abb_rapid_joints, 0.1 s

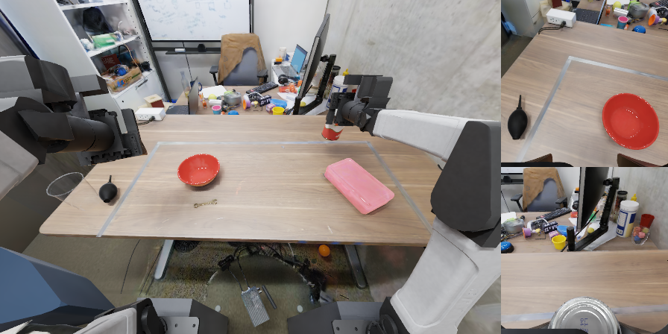R joints -3 113 90 4 0 0, 588 -279 194, 94 -4 -34, -5 -100 0, 64. L joints 16 71 73 -41 1 -1, 328 340 250, 76 20 -62, 27 -96 3, 74. Camera 15 27 541, 69 2 -73, 1 -100 -1
T_ROB_R: MoveAbsJ [-2.8,113.4,90.0,3.8,0.0,0.2], vmax, fine, tool0;
T_ROB_R: g_MoveTo 63.7;
T_ROB_L: MoveAbsJ [15.7,71.0,73.0,-40.6,1.0,-0.8], vmax, fine, tool0;
T_ROB_L: g_MoveTo 74.0;

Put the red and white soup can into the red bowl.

T_ROB_R: MoveAbsJ [10.0,119.8,98.3,-1.3,0.5,-0.1], vmax, fine, tool0;
T_ROB_R: g_MoveTo 23.0;
